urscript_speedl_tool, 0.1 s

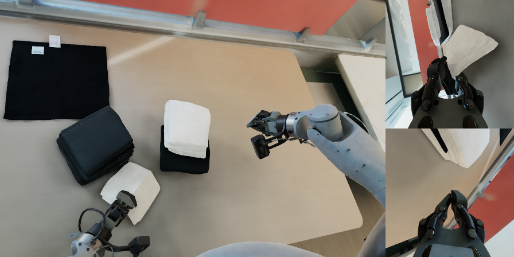R 452 685 434, -44 82 36, -63 -57 54, 0. L 91 808 179, 52 24 82, -12 97 -20, 12. Camera 870, 30 84 46, 94 -34 0

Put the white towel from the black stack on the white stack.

speedl(in_tool([0.000, 0.000, 0.000, 0.00, 0.00, 0.00]), a=5) # right
rq_move(255) # right
speedl(in_tool([0.000, 0.000, 0.000, 0.00, 0.00, 0.00]), a=5) # left
rq_move(255) # left
